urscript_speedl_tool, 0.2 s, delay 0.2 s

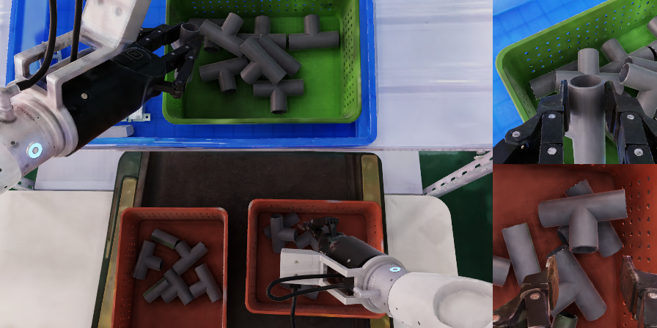R 60 767 63, -35 89 30, 3 -31 95, 41. L -103 454 299, 40 56 72, 85 6 -52, 23. Camera 896, -6 96 27, 100 6 0

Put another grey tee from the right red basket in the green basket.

speedl(in_tool([-0.002, 0.002, 0.064, 0.00, 0.00, 0.00]), a=5) # right
rq_move(143) # right
speedl(in_tool([-0.040, 0.031, 0.058, 0.01, -0.04, 0.32]), a=5) # left
rq_move(255) # left
